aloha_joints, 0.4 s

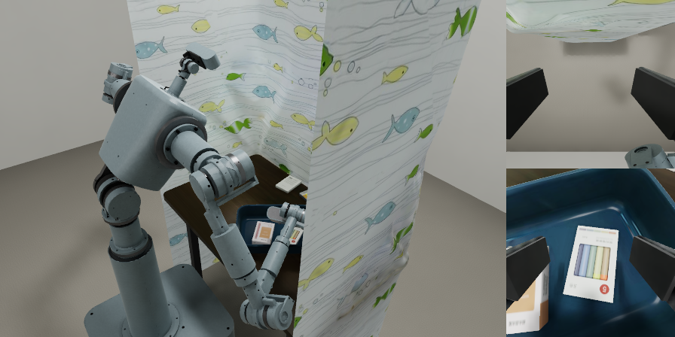R joints 138 -56 -108 -113 43 67 -8, 404 -242 79, 51 39 -77, 59 -81 -3, 88. L joints -14 45 -62 -107 97 -134 -140, 333 473 373, 0 -3 -100, -100 0 0, 88. Camera -397 -1065 1130, 49 67 -56, 81 -59 0
[-0.239, 0.779, -1.078, -1.866, 1.693, -2.331, -2.436, 1.00, 2.415, -0.982, -1.888, -1.965, 0.750, 1.170, -0.135, 1.00]

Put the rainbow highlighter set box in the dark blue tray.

[-0.239, 0.779, -1.078, -1.866, 1.693, -2.331, -2.436, 1.00, 2.411, -0.890, -1.764, -2.111, 0.859, 1.300, -0.094, 1.00]
